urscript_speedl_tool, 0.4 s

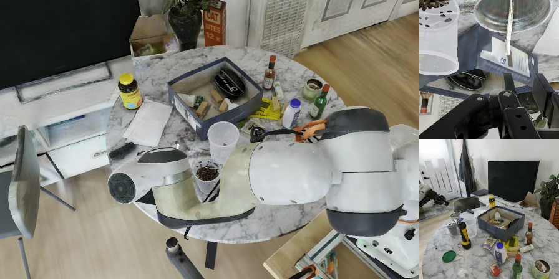R -132 855 601, 16 67 73, -98 1 21, 24. Camera 1091, 0 79 61, 100 0 0

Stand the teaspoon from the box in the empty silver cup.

halt
